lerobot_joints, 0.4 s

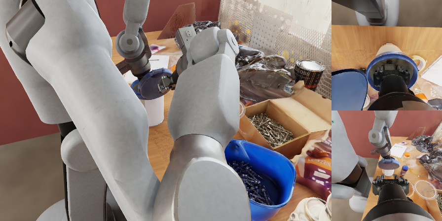R joints -29 29 -19 131 31 -41 -55, 261 -24 232, -7 70 -71, 100 10 0, 41. L joints 138 77 -53 -134 9 39 32, 281 141 52, 29 1 -96, -4 100 0, 43. Camera 27 -646 653, 28 75 -60, 94 -35 0
{"right_j1.pos": -28.7, "right_j2.pos": 29.0, "right_j3.pos": -19.5, "right_j4.pos": 130.6, "right_j5.pos": 31.1, "right_j6.pos": -41.5, "right_j7.pos": -55.0, "right_grip.pos": 40, "left_j1.pos": 138.4, "left_j2.pos": 76.7, "left_j3.pos": -52.6, "left_j4.pos": -134.1, "left_j5.pos": 9.1, "left_j6.pos": 39.0, "left_j7.pos": 31.6, "left_grip.pos": 43}

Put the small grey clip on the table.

{"right_j1.pos": -28.7, "right_j2.pos": 29.0, "right_j3.pos": -19.5, "right_j4.pos": 130.6, "right_j5.pos": 31.1, "right_j6.pos": -41.5, "right_j7.pos": -55.0, "right_grip.pos": 39, "left_j1.pos": 145.9, "left_j2.pos": 74.6, "left_j3.pos": -53.5, "left_j4.pos": -130.4, "left_j5.pos": 16.1, "left_j6.pos": 41.1, "left_j7.pos": 36.0, "left_grip.pos": 41}
